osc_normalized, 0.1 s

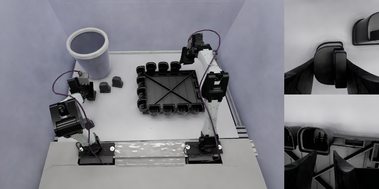R 556 -241 124, 53 24 -81, 2 -96 -28, 30. L 367 397 57, 74 -2 -68, -3 -100 0, 49. Camera -169 45 960, 49 0 -87, -2 -100 -1

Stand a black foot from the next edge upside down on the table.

[0.001, 0.000, 0.003, 0.000, 0.000, 0.000, 0.30, -0.003, -0.002, 0.002, 0.000, 0.000, 0.000, 0.86]
